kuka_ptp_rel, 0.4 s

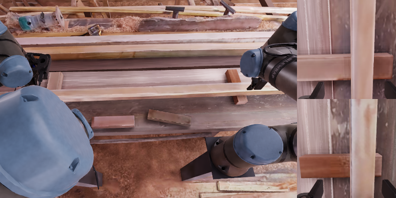R joints -87 -69 -142 -58 91 94, 294 -463 102, 0 0 -100, -100 1 0, 87. L joints -57 -65 -144 -59 91 124, 293 389 101, 0 0 -100, -100 1 0, 87. Camera -111 0 757, 45 -5 -89, -6 -100 3

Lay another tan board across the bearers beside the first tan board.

R: GRIP(86.8)
L: PTP_REL {A1 -3.77, A2 -10.34, A3 8.28, A4 1.98, A5 0.09, A6 -3.78}
L: GRIP(87.6)
